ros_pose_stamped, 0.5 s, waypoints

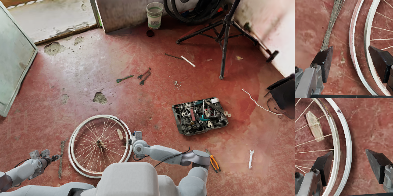R 373 59 152, 37 21 -90, 3 -98 -22, 53. L 255 616 159, 32 -1 -95, 41 -90 15, 52. Camera 52 -48 1488, 46 -1 -89, -2 -100 0
right_pose: {position: {x: 0.3734, y: 0.0591, z: 0.1525}, orientation: {x: -0.975, y: 0.005, z: -0.191, w: 0.111}}
right_gripper: {position: 0.0528}
left_pose: {position: {x: 0.2548, y: 0.6161, z: 0.1586}, orientation: {x: 0.962, y: 0.217, z: 0.158, w: 0.041}}
left_gripper: {position: 0.0523}

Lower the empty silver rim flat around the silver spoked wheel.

right_pose: {position: {x: 0.3693, y: 0.0563, z: 0.1705}, orientation: {x: -0.974, y: 0.004, z: -0.196, w: 0.114}}
right_gripper: {position: 0.0605}
left_pose: {position: {x: 0.2387, y: 0.6164, z: 0.1697}, orientation: {x: 0.964, y: 0.218, z: 0.148, w: 0.043}}
left_gripper: {position: 0.0603}
